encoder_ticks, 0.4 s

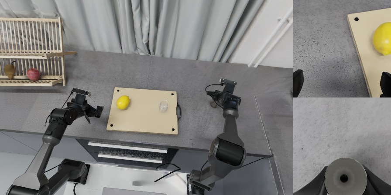R joints -17 93 -71 4 33 -3, 424 -412 90, 61 -17 -77, -27 -96 0, 38. L joints -5 56 -50 -8 47 11, 270 248 136, 65 -14 -75, -22 -98 0, 97. Camera -126 -37 883, 53 3 -85, 9 -100 2
1852,3102,1240,2094,2419,2009,38,1990,2683,1484,1952,2584,2170,97

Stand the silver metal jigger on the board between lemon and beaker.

1850,3097,1220,2092,2449,2009,32,1990,2683,1484,1952,2584,2170,100
